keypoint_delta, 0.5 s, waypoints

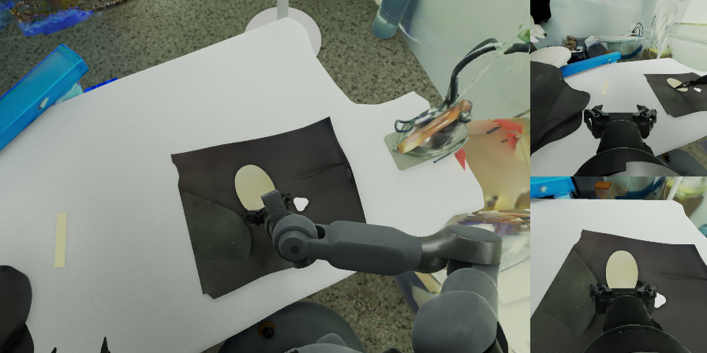R -10 1149 303, -23 84 49, 90 0 43, 91. L -386 981 -44, -16 60 78, 98 1 20, 102. Camera 1159, 0 95 31, 100 0 0

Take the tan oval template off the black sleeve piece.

R497487504511498508486498497
